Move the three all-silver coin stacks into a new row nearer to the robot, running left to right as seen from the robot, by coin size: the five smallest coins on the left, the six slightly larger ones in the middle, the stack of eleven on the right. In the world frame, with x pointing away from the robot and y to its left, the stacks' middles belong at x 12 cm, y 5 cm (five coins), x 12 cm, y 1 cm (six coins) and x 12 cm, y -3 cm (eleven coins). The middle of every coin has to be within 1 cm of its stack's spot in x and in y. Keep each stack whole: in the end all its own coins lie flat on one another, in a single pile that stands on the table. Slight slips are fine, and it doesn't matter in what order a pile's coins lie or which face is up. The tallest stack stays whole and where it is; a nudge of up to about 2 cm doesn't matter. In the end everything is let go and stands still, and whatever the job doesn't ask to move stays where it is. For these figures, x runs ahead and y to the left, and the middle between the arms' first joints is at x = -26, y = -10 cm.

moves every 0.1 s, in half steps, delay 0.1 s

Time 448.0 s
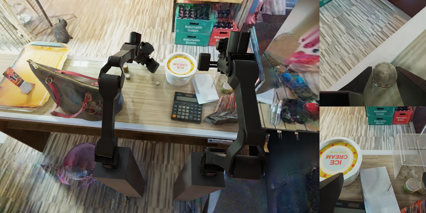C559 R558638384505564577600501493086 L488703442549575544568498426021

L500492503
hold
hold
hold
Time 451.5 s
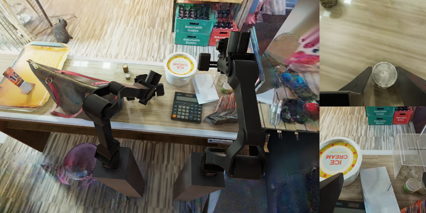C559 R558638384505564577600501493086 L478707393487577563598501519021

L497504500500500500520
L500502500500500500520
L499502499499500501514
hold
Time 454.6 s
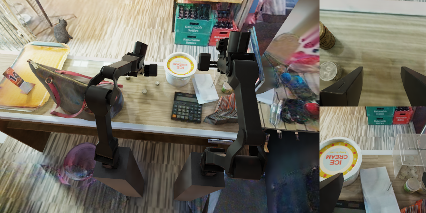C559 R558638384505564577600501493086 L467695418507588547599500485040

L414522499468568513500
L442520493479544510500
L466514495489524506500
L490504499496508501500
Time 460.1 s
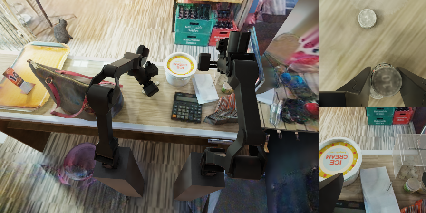C559 R558638384505564577600501493086 L487700395526595514549499413023

L518518487500512500500
L506522497
L501528499
L500528500
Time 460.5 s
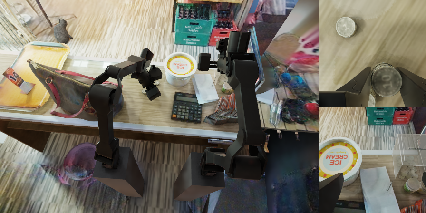C559 R558638384505564577600501493086 L489705394527595513544500410023

L500522500
L501514499
L500508500
L500504497497500500518
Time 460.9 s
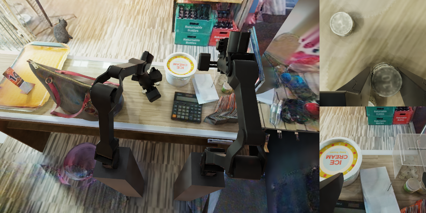C559 R558638384505564577600501493086 L489707394527595513544500410026

L500504497497500500518
L501502499500500500511
hold
hold
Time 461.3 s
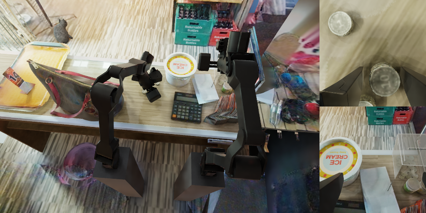C559 R558638384505564577600501493086 L489708393527595513544499410039

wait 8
L500496500
L499490501
L507474504500500497500
L517458508503500494500
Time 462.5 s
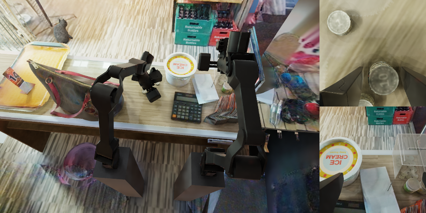C559 R558638384505564577600501493086 L490705394528595513544499410039

L533456529508500486500
L546462545511500477500
L532484559514500474500
L513504566514500474500
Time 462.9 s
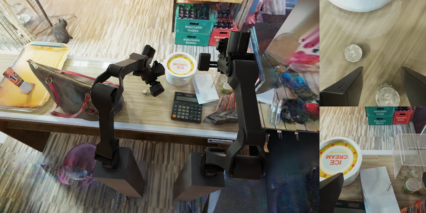C559 R558638384505564577600501493086 L496700401539590518545499410039

L499512550508500483500
L497510531504502490500
L500502514
L499500507
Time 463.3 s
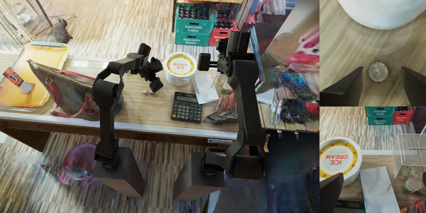C559 R558638384505564577600501493086 L496702408547585522544498410039

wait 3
L501500501
L504502501
L503512503
L504522501
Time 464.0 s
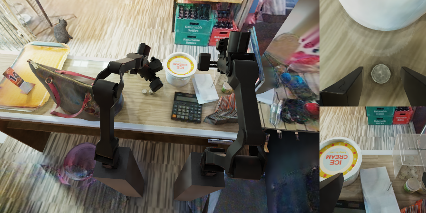C559 R558638384505564577600501493086 L496704409547585522544499410039

L501528501
L501526501
L499518501
L500510500
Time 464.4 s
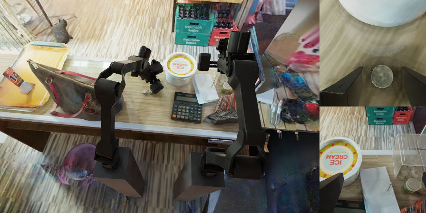C559 R558638384505564577600501493086 L497707409548585522544499410039

L500508497500498500494
L499506499500498500494
L499506499500500500489
L500502497500502500489
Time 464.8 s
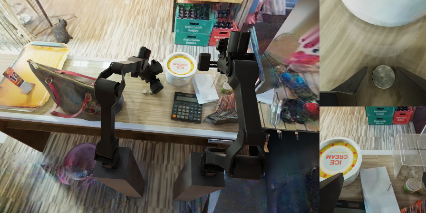C559 R558638384505564577600501493086 L497707409548585523545500411030

L499504499499500501494
L500506497497500500489
L501504496497500500494
L499502499500500500489
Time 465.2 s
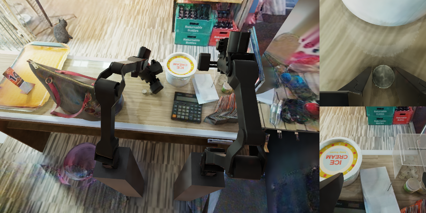C559 R558638384505564577600501493086 L496707409548585524545500410020

L501502499500500500490
L500502500500500500494
L501504499499500501491
L500502497499500501494
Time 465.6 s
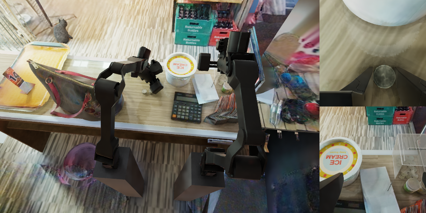C559 R558638384505564577600501493086 L496707410548585524545500411019

L500502497497500500494
L501500499499502499494
L501498499500502500504
L499490496
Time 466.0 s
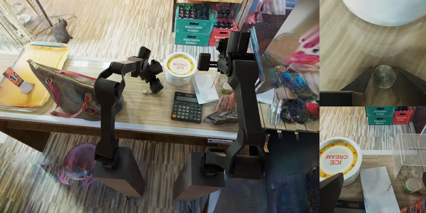C559 R558638384505564577600501493086 L496707409548585523545499411019

L494480494
L483474492
L473472490
L472478489
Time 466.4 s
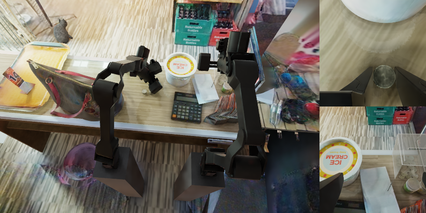C559 R558638384505564577600501493086 L493704406547585522544498410019

L474486489
L487492496
L496494501
L500494503
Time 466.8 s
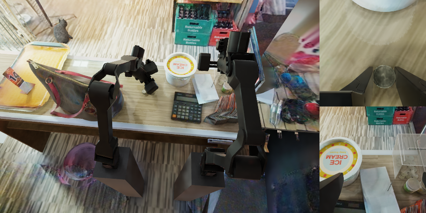C559 R558638384505564577600501493086 L490703405547585522544498410019

L500494503
L500494503
L500494503
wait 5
L493498501499498501500
L487496502
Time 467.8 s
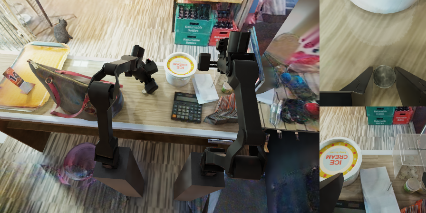C559 R558638384505564577600501493086 L490702405547585522545498411019

L463494500497496506500
L445492496497494509500
L431494482494492511500
L428498468493492513500
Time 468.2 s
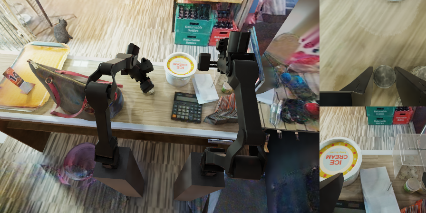C559 R558638384505564577600501493086 L479700404541588522548499413019

L437504455492492511500
L450506454493492510500
L470512465496494507500
L483518480
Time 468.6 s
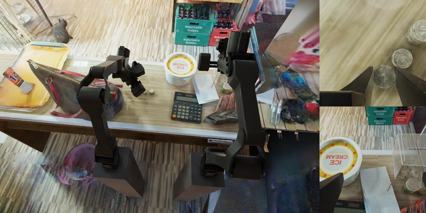C559 R558638384505564577600501493086 L470701396535591520552498415019

L494524492
L499524499
L499524499
L500524497
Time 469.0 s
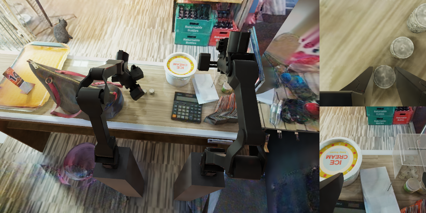C559 R558638384505564577600501493086 L470705395535592520552499415019

L500516500
L500510500
L499504499500500500522
L499502499500500500522
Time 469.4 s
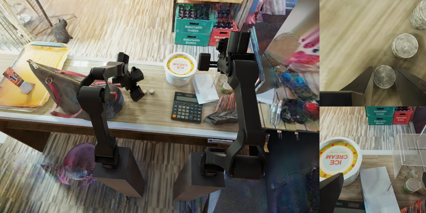C559 R558638384505564577600501493086 L470707395535592520552499415026

L500502500500500500514
hold
hold
hold
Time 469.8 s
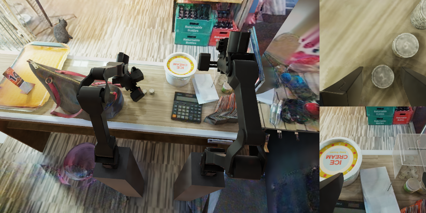C559 R558638384505564577600501493086 L469707395535592520552499415039

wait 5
L500496500
L500492500
L500474500
L500462500
L500442500
L500432500
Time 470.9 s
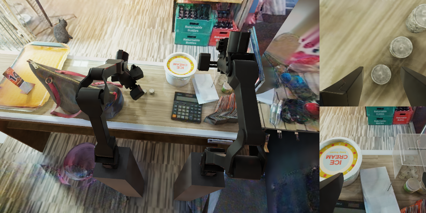C559 R558638384505564577600501493086 L469699395535592520552499415039

L500426500500500500540
L499426499500500500540
L500438497500500500533
L500450500500500500511
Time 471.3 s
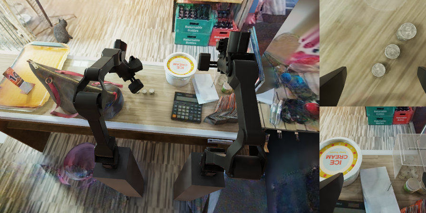C559 R558638384505564577600501493086 L469686395535592520552498415085

L500470500
L500482500
L500494500
hold
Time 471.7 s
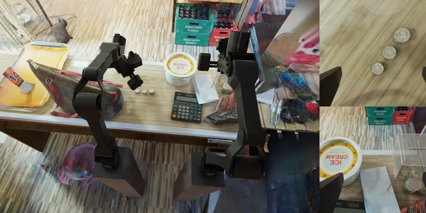C559 R558638384505564577600501493086 L469682396535592520552498415086

hold
hold
hold
hold
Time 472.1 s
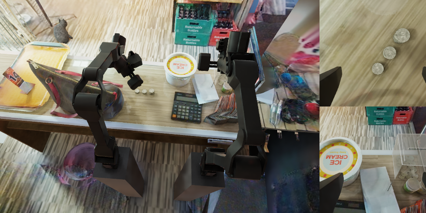C559 R558638384505564577600501493086 L469682396535592520552498415086

hold
hold
hold
hold
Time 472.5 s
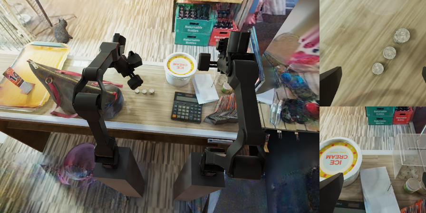C559 R558638384505564577600501493086 L469682396535592520552498415086

hold
hold
hold
hold
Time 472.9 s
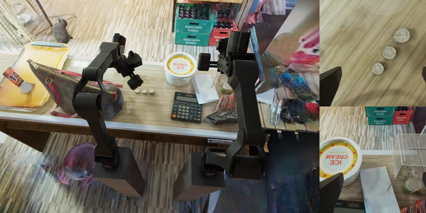C559 R558638384505564577600501493086 L469682396535592520552498415086

done
